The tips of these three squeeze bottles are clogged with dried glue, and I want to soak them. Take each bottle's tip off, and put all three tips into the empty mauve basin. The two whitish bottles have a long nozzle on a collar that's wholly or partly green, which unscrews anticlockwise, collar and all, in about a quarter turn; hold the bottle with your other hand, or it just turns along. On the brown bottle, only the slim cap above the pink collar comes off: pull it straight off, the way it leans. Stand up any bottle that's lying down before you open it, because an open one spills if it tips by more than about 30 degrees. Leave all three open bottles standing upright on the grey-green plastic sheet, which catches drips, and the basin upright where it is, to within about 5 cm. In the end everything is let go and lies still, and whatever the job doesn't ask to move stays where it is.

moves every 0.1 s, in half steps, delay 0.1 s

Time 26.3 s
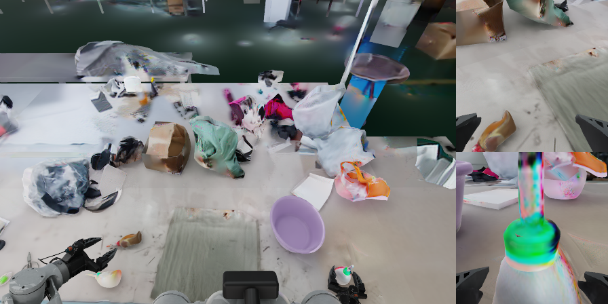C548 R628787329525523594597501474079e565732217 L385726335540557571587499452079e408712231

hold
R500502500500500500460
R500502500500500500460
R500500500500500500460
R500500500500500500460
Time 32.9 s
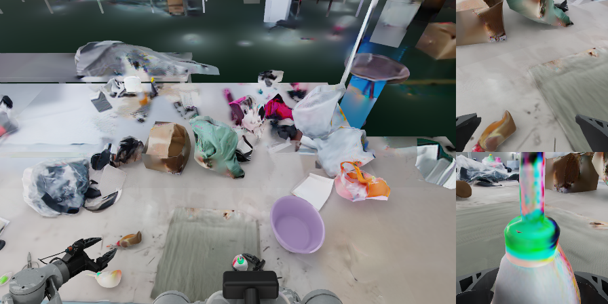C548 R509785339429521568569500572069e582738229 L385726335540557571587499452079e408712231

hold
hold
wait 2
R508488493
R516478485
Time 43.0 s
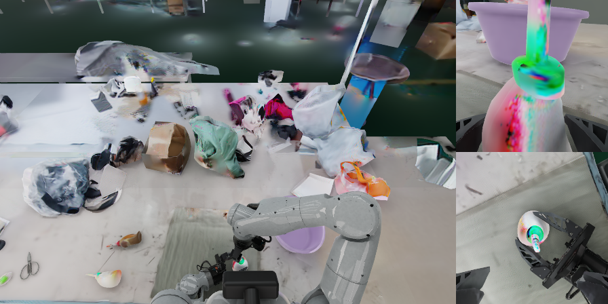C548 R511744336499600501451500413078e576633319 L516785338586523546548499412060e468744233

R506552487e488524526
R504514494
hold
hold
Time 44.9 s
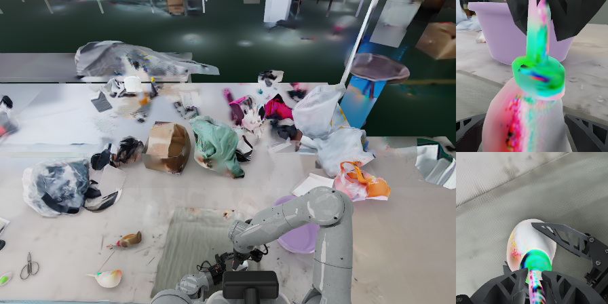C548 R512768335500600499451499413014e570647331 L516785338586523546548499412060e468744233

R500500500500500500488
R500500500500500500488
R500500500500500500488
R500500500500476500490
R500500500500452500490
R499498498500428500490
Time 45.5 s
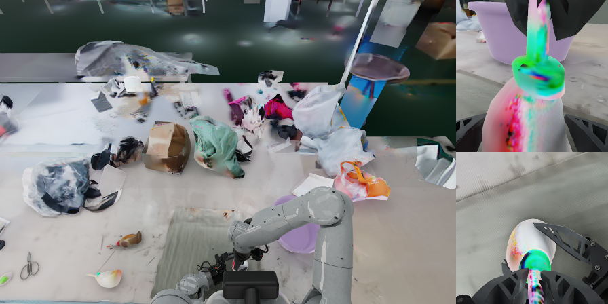C548 R512768335500600499463499407012e570648331 L516785338586523546548499412060e468744233

R499498498501410502490e494490496
R499498498499402503490e472468487
R504498500500396500490
R504498500501394497491
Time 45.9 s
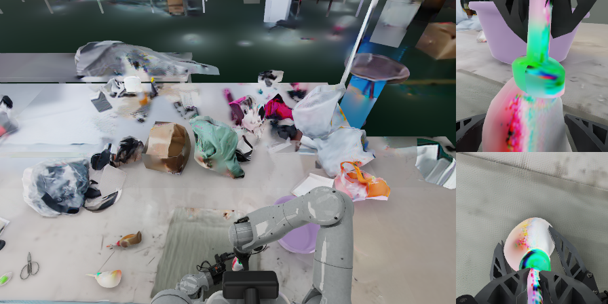C548 R512768334498600499534499406010e568646330 L516785338585523547548499412060e468744233

R503496503501396497491
R504496505502402499491
R502498506503404501491
R502494506502448499491
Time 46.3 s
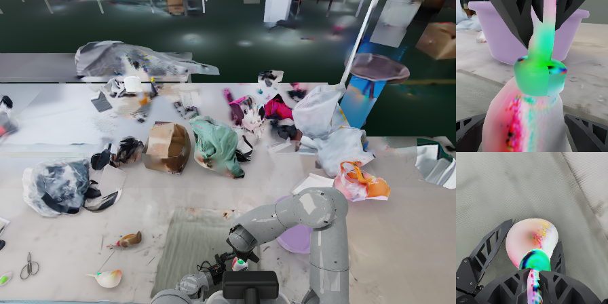C548 R512768334499600498590500456010e561640327 L516785338585523547548499412060e468744233

R500492504502490499491
R500486504
R500480504
R498470505
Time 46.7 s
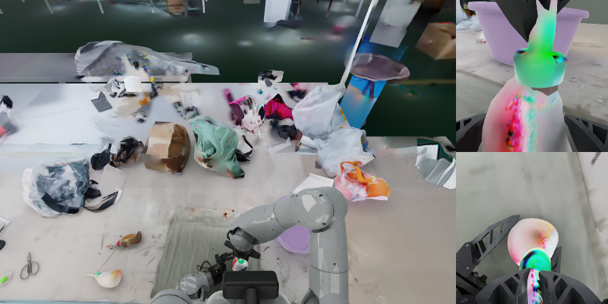C548 R513766334500600498592500461010e560638326 L516785338586523546548499412060e468744233

R498464505
R498454505
R498446501e511464468
R497448503e510466469
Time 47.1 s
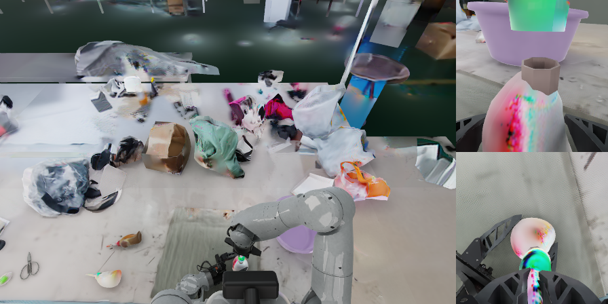C548 R513759334500600498592499460010e563634322 L516785338586523546548499412060e468744233

R498454505
R496474501
R496492500
hold
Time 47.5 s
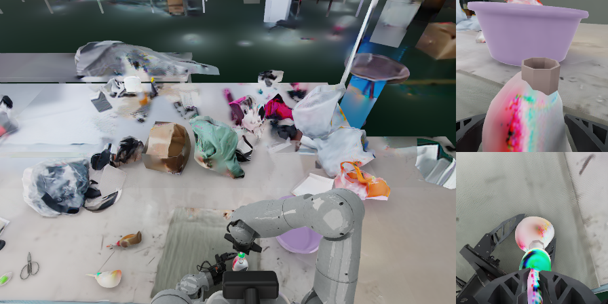C548 R513752335500600499592500460010e565630318 L516785338586523546548499412060e468744233

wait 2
R513492529503514501491e515500501
R562480607507552502491e556508500
R641472682510596503491e602518498
R723480696505624502491e631532491
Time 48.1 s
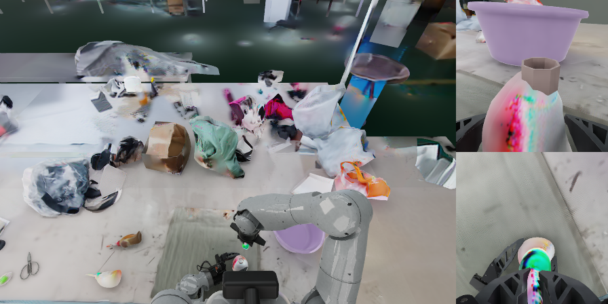C548 R525748354499600503572503431010e575632317 L516785338586523546548499412060e468744233

R776500649498630501491e634542482
R763518581494612500491e615544476
R680520529494572500491e574532481
R575512506496528501491e529514491
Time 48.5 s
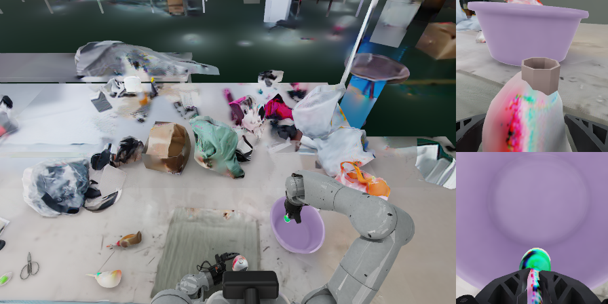C548 R574749375500600501504501400010e595638315 L516785338586523546548499412060e468744233

R517504500498506501491
hold
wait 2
R501520504e499510509
R501570508e496536534
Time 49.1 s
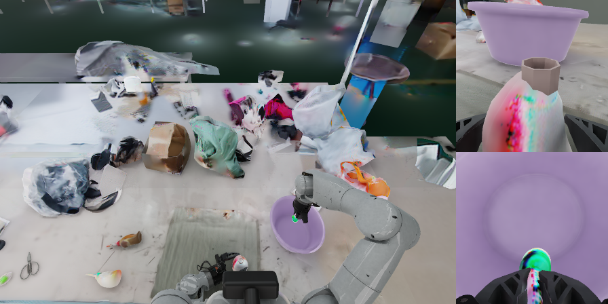C548 R576750375500600500502500400010e598641315 L516785338586523546548499412060e468744233

R501628508e493568556
R500660494e492590565
R497656482e492590554
R497608480e494566534
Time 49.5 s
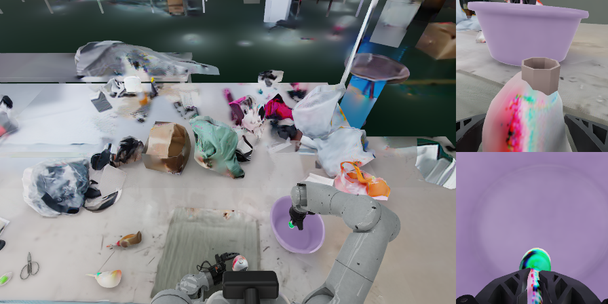C548 R576779376500600501501501400010e596653324 L516785338586523546548499412060e468744233

R498548488e497530514
R497510499
R497500503
hold
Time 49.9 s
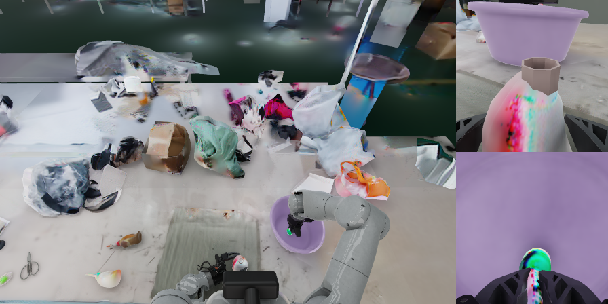C548 R576785374500600499501499400010e596659328 L516785338586523546548499412060e468744233

hold
R499498503502498499535
R498498501500500500535
R500492500500500500526
R501488502501500502507
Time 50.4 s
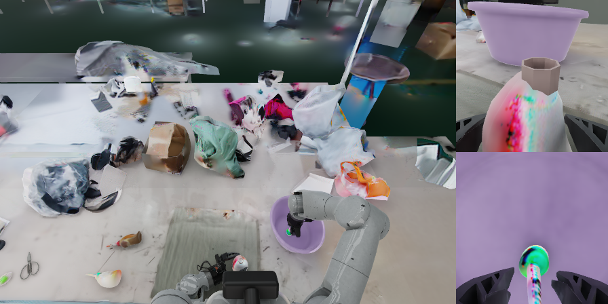C548 R576785375500600500502500400040e596659327 L516785338586523546548499412060e468744233

R500460500
R502436499
R504412505
R505402502
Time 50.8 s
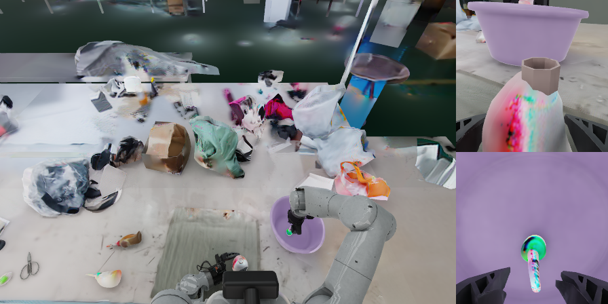C548 R575775374499600499502499400044e597653324 L516785338586523546548499412060e468744233

R504396505
R502396506
R502412506
R503426503
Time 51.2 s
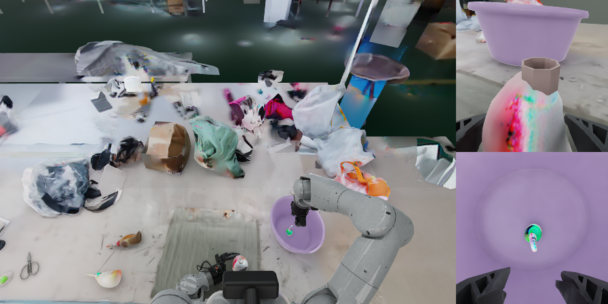C548 R575755375499600499502499400044e598643317 L516785338586523546548499412060e468744233

R504460500
R503486503
hold
hold
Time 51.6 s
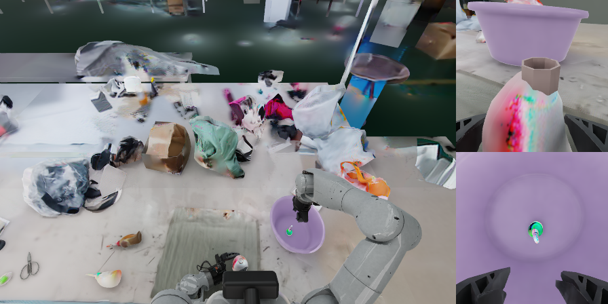C548 R575748375500600500502500400044e598639313 L516785338586523546548499412060e468744233

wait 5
L500500500500500500520
L500500500500500500520
L500500500500500500516
hold
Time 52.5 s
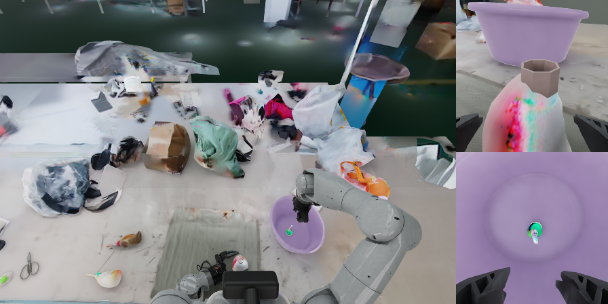C548 R576748375500600500502500400044e598639313 L516785338586523546548499412077e468744233

hold
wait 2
L490490495
L481480490
L467464480
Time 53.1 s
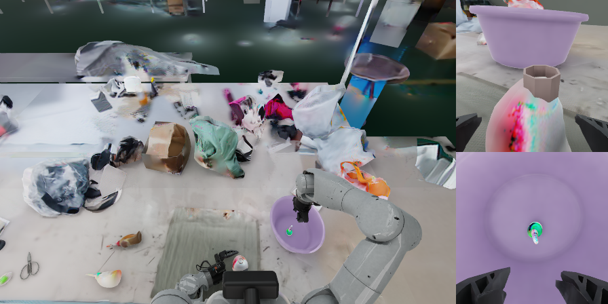C548 R576748375500600500502500400044e598639313 L515783338586522547548499412078e467743231

L456452474
L454436474
L459428477
L477430485
